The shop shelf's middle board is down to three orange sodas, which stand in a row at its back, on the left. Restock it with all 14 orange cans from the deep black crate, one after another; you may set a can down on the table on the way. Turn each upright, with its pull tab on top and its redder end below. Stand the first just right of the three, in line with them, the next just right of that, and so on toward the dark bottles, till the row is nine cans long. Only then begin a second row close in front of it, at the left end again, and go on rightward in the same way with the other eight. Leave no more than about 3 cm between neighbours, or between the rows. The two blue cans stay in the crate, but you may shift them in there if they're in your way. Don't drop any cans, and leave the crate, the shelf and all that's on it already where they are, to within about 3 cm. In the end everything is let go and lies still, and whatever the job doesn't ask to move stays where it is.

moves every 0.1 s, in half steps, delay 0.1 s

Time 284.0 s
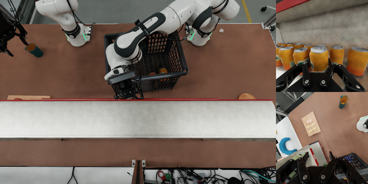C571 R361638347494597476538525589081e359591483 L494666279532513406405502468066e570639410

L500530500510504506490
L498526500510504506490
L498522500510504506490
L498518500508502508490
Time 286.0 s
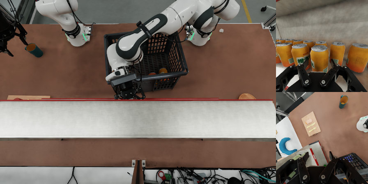C571 R361638347494597476538525589081e359591483 L494670279531518407405501469088e571638409

L496498510
L494496518
L492494526
L490492532
L490488536
L492488538
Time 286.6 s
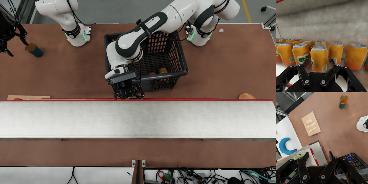C571 R361638347494597476538525589081e359591483 L492669282529519406405500470088e571636410

L493482548
L493478554496496496500
L487468586500496496500
L481460614504496496500
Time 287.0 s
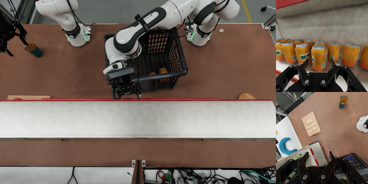C571 R361638347494597476538525589081e359591483 L490667288528520406404500471088e571632413

L488464652514500496500
L496472678524504494500
L518494692536510490489
L536510694544514488489
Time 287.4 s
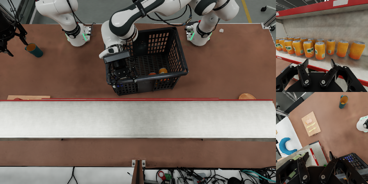C571 R361638347494597476538525589081e359591483 L484665309526529408404501473088e573622421

L558536681548518481490
L572558669550520479500
L582592639552522479500
L587618613554522479500
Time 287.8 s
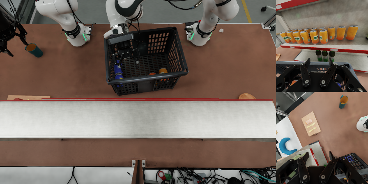C571 R361638347494597476538525589081e359591483 L490673342520554418402513484077e586605431

L595640577554518481500
L597652555554514483500
L594658535554510489500
L588658525554506493500
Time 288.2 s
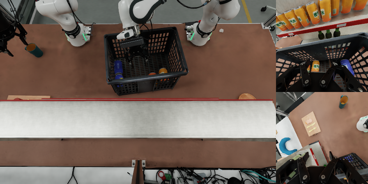C571 R361638347494597476538525589081e359591483 L503693354520572433403522495077e594599433

L580642515550502497500
L570628509546498502500
L552602503536496506500
L536586498530496508500
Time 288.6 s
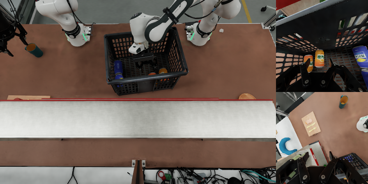C571 R361638347494597476538525589081e359591483 L517717358521587455403523498077e598598429

L520568494524496506500
L508556492522496506500
L500546490518498506500
L496542488516500506500
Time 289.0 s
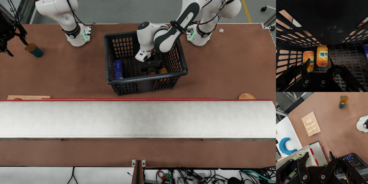C571 R361638347494597476538525589081e359591483 L524727359520592467402519495077e600599426

L490530486510502502500
L486520486508504500500
L480510488504506500500
L476506488504506500500
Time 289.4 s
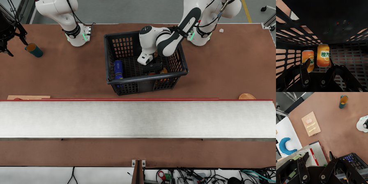C571 R361638347494597476538525589081e359591483 L526731359519594471402518494077e600600424

L476506486504506500500
L478506486504506500500
L480506486504506500500
L482506488
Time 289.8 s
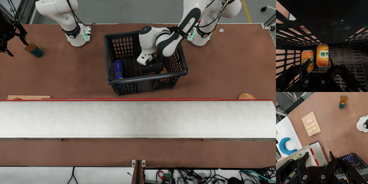C571 R361638347494597476538525589081e359591483 L525731359518594471402518496077e600600423

L488506490
L496504494
hold
L506496500
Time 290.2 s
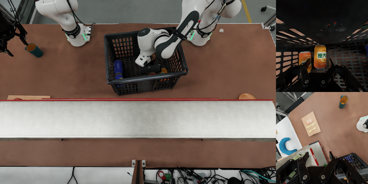C571 R361638347494597476538525589081e359591483 L523732357518594472402518497077e598602421

L506494502
L506494504
L506494504
L506494504
L506494502
L506494502
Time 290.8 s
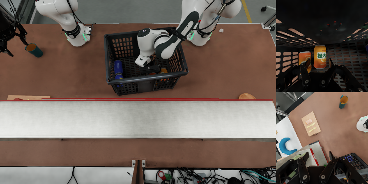C571 R361638347494597476538525589081e359591483 L523732357518594472402518497077e598602421

L504494502
L504494500
L504494500
L504494500
L504496502
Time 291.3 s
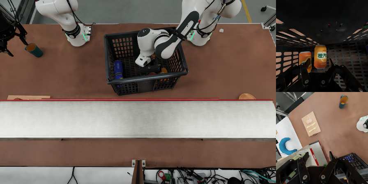C571 R361638347494597476538525589081e359591483 L523732357518594472402518497077e598602421

L502498502
L502500504
L504502504
L504502504
hold
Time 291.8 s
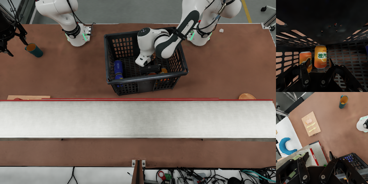C571 R361638347494597476538525589081e359591483 L523731357518594472402518497077e599601421

hold
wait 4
L500518498
L502534498498500502500
L504544498
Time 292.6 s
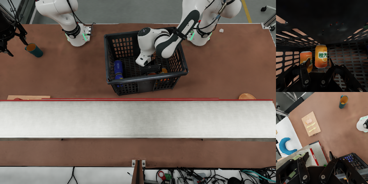C571 R361638347494597476538525589081e359591483 L524732358519594472402519497077e599601422

L500550494496502504500
L498552490496502504500
L494554486494502504500
L492556484494500504500
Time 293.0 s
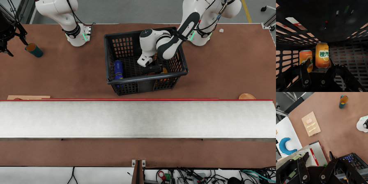C571 R361638347494597476538525589081e359591483 L526736359518595473402518498077e599602421

L492556484
L492556484
L490556484
L490554484
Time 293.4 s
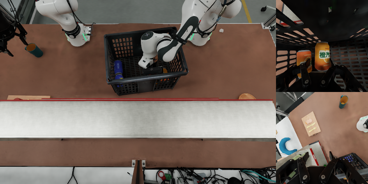C571 R361638347494597476538525589081e359591483 L527741359517595473402517498077e598603419

L490554486
L490544486
L488536486
L486528486
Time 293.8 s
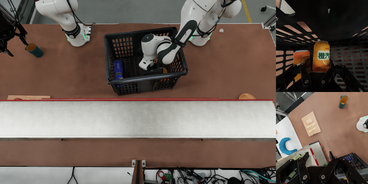C571 R361638347494597476538525589081e359591483 L528745359517595473401517498077e597605417

L486522486
L486522484
L486522484
L486520488496502500460
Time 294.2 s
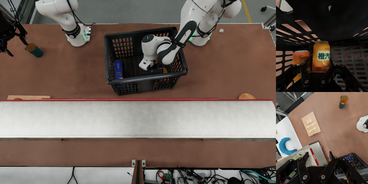C571 R361638347494597476538525589081e359591483 L528746359517595472401517498077e596605417

L486516492498502500460
L488510492500500500460
L492504494500500500460
L496504498500500500460
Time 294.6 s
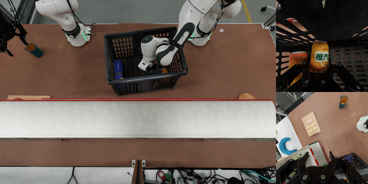C571 R361638347494597476538525589081e359591483 L526747358516594471401516498067e595606416

L500504500500500498460
L502504500
L502504500
L502504500
L502504500
L502504500
L502504500
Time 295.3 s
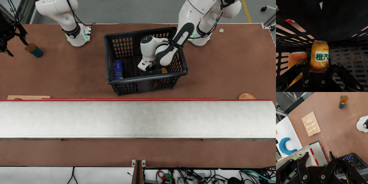C571 R361638347494597476538525589081e359591483 L526747357516594471401517498066e595607416

L502504500
L502504500
L502504500
L502504500
L502504500
L502504500
L502504500
L502504500
L502504500
L502504500
L502504500
L500492504
L498482506
L496468508
L494454510
L492438510
L492424512
L496410512
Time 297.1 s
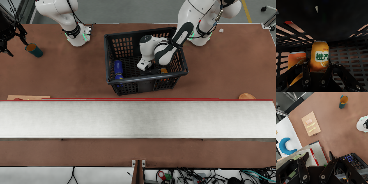C571 R361638347494597476538525589081e359591483 L524746358516594470401516498066e595606416

L500400512
L506388516
L510382518
L518366536502502496490
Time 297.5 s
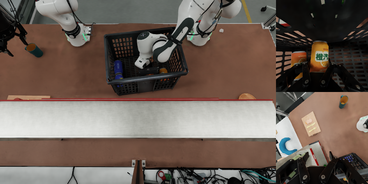C571 R361638347494597476538525589081e359591483 L521739358516594470401516497066e595605419

L527352552500502492490
L543324570496500490490
L557300581494496488490
L579284577490488488490
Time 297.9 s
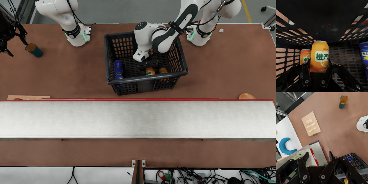C571 R361638347494597476538525589081e359591483 L520723362520593469402519495066e600599426

L597276567486482490490
L615282549486474494490
L626292537486466498490
L644312522486456504490
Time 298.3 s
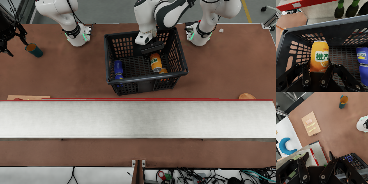C571 R361638347494597476538525589081e359591483 L529694368528589465404523482066e610591442

L656330508486448510490
L674360496490438514490
L688384488492430518490
L698426484498422520490
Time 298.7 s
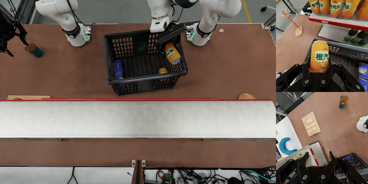C571 R361638347494597476538525589081e359591483 L548670364534588466412517455066e621587455

L702460484502420522490
L694508488506420520490
L684544490508420518490
L660586496510424516490
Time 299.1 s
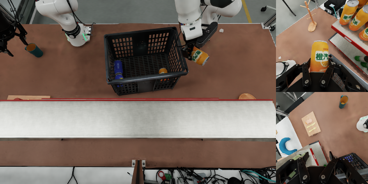C571 R361638347494597476538525589081e359591483 L581666355539591483442510419066e627587459

L638612499512430514490
L606638497510438512490
L584656491508444512490
L564668491506448510490
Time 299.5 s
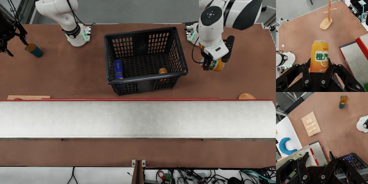C571 R361638347494597476538525589081e359591483 L602682351540592499469512406066e627587454

L556670491506450510490
L550666491504454508490
L546660492502458508490
L540638492498464506490
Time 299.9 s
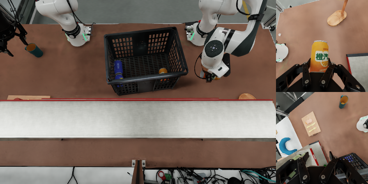C571 R361638347494597476538525589081e359591483 L612710348536593511494514401066e624589439

L536618494496470504490
L526586498496480502490
L516562502496488502490
L508540504496494502490
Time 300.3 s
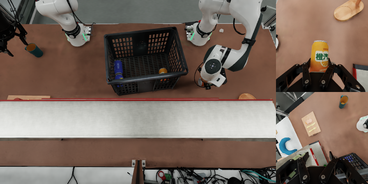C571 R361638347494597476538525589081e359591483 L617733346533593516509514401066e623594424

L504528504
L504522504
L506522504
L506520506
